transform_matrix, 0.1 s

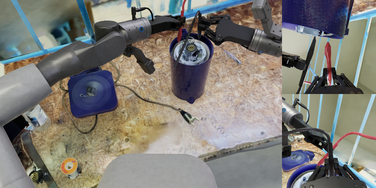R 594 -78 294, 34 94 4, 92 -34 21, 11. L 619 -18 291, 64 -68 -35, 63 73 -27, 10. Camera -4 -9 845, 54 13 -83, 9 -99 -9
right matrix: -0.216 0.916 0.337 0.594 0.032 -0.339 0.940 -0.078 0.976 0.214 0.044 0.294; gripper: 0.011
left matrix: -0.440 0.627 0.643 0.619 0.042 0.730 -0.683 -0.018 -0.897 -0.273 -0.347 0.291; gripper: 0.010

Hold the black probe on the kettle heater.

right matrix: -0.213 0.918 0.335 0.594 0.034 -0.336 0.941 -0.077 0.976 0.212 0.041 0.288; gripper: 0.000
left matrix: -0.442 0.627 0.642 0.618 0.044 0.730 -0.682 -0.018 -0.896 -0.273 -0.350 0.283; gripper: 0.000
